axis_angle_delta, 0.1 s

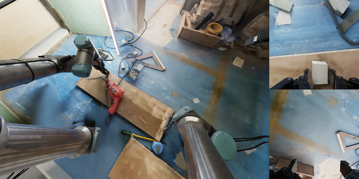R 375 -446 413, 46 3 -89, 3 100 5, 87. L 453 256 46, 0 0 -100, -61 -80 0, 45. Camera 112 1 646, 33 1 -95, 1 -100 -1

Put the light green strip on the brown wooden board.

left position: 0.0 0.0 0.1; rotation: -0.04 0.99 0.12 0.1; gripper: 4.6
